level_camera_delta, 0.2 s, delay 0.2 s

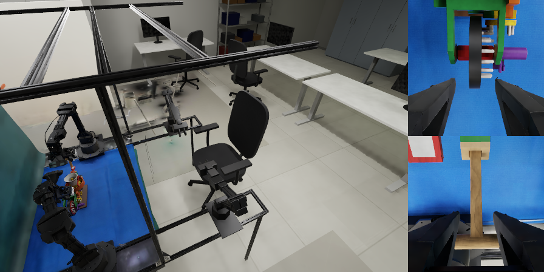R -899 969 918, -10 97 22, -92 -1 -39, 29. L -780 982 635, -10 96 24, 92 0 39, 34. Camera 1182, 0 63 77, 100 0 0

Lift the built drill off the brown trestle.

R519481472482499494505 L500500500500500500501
